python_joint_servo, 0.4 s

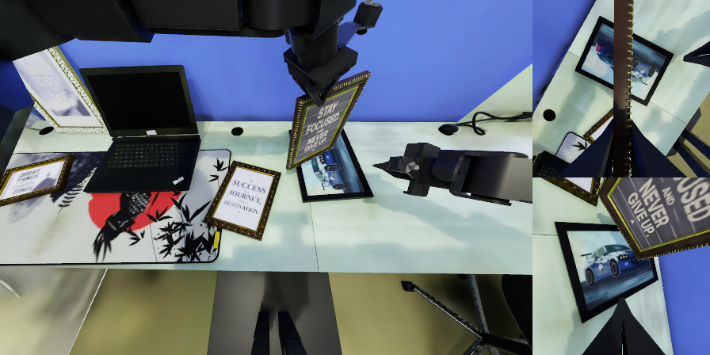R joints -25 79 50 -129 -24 15 31, 439 -252 167, 61 40 -69, 79 -18 59, 0. L joints 98 -13 -92 103 99 29 -67, 520 -81 295, 17 -31 -94, -87 -49 0, 15. Torso joints 80. Base. Camera 219 25 495, 50 1 -86, 0 -100 -1
right.servo_j([-0.442, 1.385, 0.875, -2.256, -0.415, 0.260, 0.544])
right.gripper.move(0.000)
left.servo_j([1.704, -0.226, -1.613, 1.802, 1.720, 0.515, -1.163])
left.gripper.move(0.015)
torso.move(0.080)
base.move(0.000, 0.000, 0.000)

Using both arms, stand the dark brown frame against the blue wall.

right.servo_j([-0.545, 1.294, 0.873, -2.172, -0.387, 0.509, 0.556])
right.gripper.move(0.015)
left.servo_j([1.704, -0.316, -1.637, 1.790, 1.671, 0.286, -1.165])
left.gripper.move(0.000)
base.move(0.000, 0.000, -0.005)
